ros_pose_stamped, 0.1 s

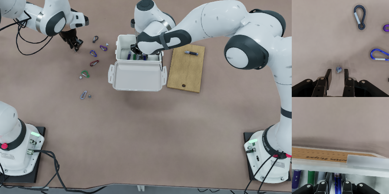R 453 13 17, 0 1 -100, 10 -99 -1, 22. L 484 371 30, -2 2 -100, -51 -86 -1, 28. Camera -271 -11 1123, 41 1 -91, 3 -100 1
right_pose: {position: {x: 0.4534, y: 0.0126, z: 0.0175}, orientation: {x: -0.999, y: -0.050, z: 0.002, w: 0.003}}
right_gripper: {position: 0.0222}
left_pose: {position: {x: 0.4837, y: 0.3710, z: 0.0300}, orientation: {x: -0.965, y: 0.263, z: 0.012, w: 0.007}}
left_gripper: {position: 0.0282}

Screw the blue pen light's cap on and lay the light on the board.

right_gripper: {position: 0.0224}
left_pose: {position: {x: 0.4849, y: 0.3702, z: 0.0329}, orientation: {x: -0.967, y: 0.254, z: 0.003, w: -0.002}}
left_gripper: {position: 0.0283}
